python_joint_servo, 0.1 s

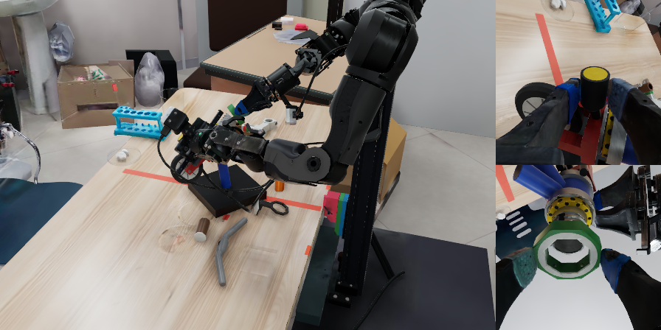R joints 39 45 -76 114 -85 38 -4, 305 -2 219, 68 52 -52, -24 82 51, 52. L joints -20 -29 26 77 -67 -10 29, 401 86 175, 69 -59 -42, -31 -77 56, 22. Camera -55 1004 776, 27 -79 -55, -95 -32 0
right.servo_j([0.674, 0.792, -1.334, 1.997, -1.484, 0.667, -0.065])
right.gripper.move(0.052)
left.servo_j([-0.344, -0.498, 0.461, 1.337, -1.167, -0.168, 0.501])
left.gripper.move(0.022)

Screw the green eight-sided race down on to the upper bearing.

right.servo_j([0.719, 0.775, -1.383, 1.969, -1.444, 0.660, -0.099])
right.gripper.move(0.011)
left.gripper.move(0.000)
